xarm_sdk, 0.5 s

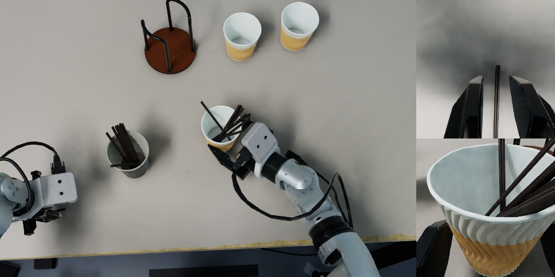R 379 -44 39, 60 76 -26, 79 -62 0, 62. L 244 257 15, 5 -27 -96, -97 -25 2, 21. Camera 65 -18 939, 32 0 -95, 1 -100 0
right.set_servo_cartesian([379.1, -43.6, 39.2, 179.9, -75.1, 51.9])
right.set_gripper_position(643)
left.set_servo_cartesian([244.1, 256.7, 14.5, 179.1, -15.8, -75.1])
left.set_gripper_position(220)

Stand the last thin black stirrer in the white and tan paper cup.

right.set_servo_cartesian([379.4, -43.8, 39.5, 180.1, -75.1, 51.6])
right.set_gripper_position(616)
left.set_servo_cartesian([243.7, 255.4, 11.8, 179.1, -15.7, -75.6])
left.set_gripper_position(213)
